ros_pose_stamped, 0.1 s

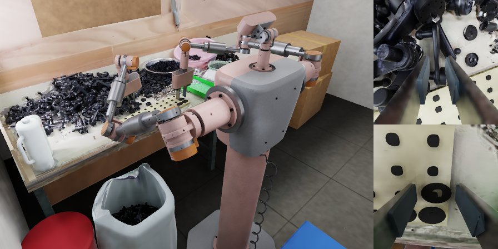R 547 -73 34, 9 4 -99, 12 -99 -3, 46. L 642 192 63, 31 -28 -91, -14 -96 25, 19. Camera -487 752 740, 63 -53 -56, -64 -77 0
right_pose: {position: {x: 0.5465, y: -0.0730, z: 0.0343}, orientation: {x: -0.997, y: -0.059, z: -0.049, w: 0.018}}
right_gripper: {position: 0.0457}
left_pose: {position: {x: 0.6425, y: 0.1921, z: 0.0634}, orientation: {x: 0.975, y: -0.050, z: 0.168, w: 0.136}}
left_gripper: {position: 0.0186}

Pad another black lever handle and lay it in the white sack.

right_pose: {position: {x: 0.5465, y: -0.0729, z: 0.0343}, orientation: {x: -0.997, y: -0.059, z: -0.049, w: 0.018}}
right_gripper: {position: 0.0458}
left_pose: {position: {x: 0.6455, y: 0.1874, z: 0.0516}, orientation: {x: 0.975, y: -0.048, z: 0.167, w: 0.136}}
left_gripper: {position: 0.0170}
